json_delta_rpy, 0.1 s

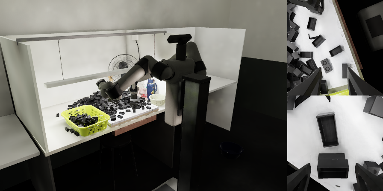R 479 -20 31, 1 -1 -100, 77 -64 1, 66. L 446 180 152, -1 -52 -85, -93 31 -18, 37. Camera -848 990 753, 72 -60 -34, -64 -77 0

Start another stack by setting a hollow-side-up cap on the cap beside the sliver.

{"right": {"grip": 0.77}, "left": {"position": {"x": 3.6, "y": -0.1, "z": -0.5}, "rotation": {"roll": 1.3, "pitch": -0.1, "yaw": -0.5}, "grip": 0.42}}
